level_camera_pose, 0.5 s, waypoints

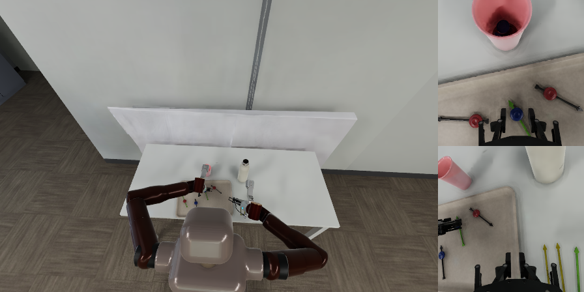R 119 1149 503, -29 76 59, 93 37 -2, 13. L -84 1199 598, 8 93 37, 98 0 -19, 36. Camera 1232, 1 77 63, 100 -1 0
R530787376471576559593537498013 L479800400508593537598500481036

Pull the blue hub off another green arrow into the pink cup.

R530787376471576559593537498012 L479804399507593537598500481036
